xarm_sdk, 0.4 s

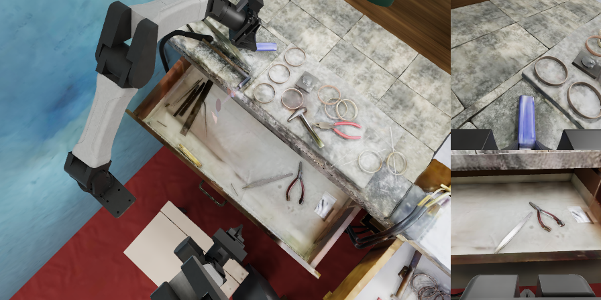R 163 -43 -148, 92 1 -38, 1 -100 -2, 0. L 575 284 2, 48 -64 -60, -70 -69 18, 19. Camera 149 -7 755, 18 17 -97, 68 -74 -1
right.set_servo_cartesian([162.6, -42.8, -147.9, -177.6, -67.5, -1.7])
right.set_gripper_position(0)
left.set_servo_cartesian([575.3, 284.2, 1.5, 163.0, -50.8, -31.8])
left.set_gripper_position(223)

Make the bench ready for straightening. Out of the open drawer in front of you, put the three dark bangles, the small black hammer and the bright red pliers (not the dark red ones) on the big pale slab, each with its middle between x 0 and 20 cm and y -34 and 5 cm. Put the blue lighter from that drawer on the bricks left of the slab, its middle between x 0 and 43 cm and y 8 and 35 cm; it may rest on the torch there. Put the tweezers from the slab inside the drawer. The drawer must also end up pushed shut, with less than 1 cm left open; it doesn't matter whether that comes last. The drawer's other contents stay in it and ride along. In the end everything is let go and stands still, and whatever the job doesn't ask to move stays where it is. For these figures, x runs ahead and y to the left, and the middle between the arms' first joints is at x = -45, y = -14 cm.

right.set_servo_cartesian([172.9, -48.6, -148.9, -180.2, -68.4, 0.7])
left.set_servo_cartesian([581.5, 281.6, 6.1, 163.2, -53.6, -32.4])
left.set_gripper_position(88)
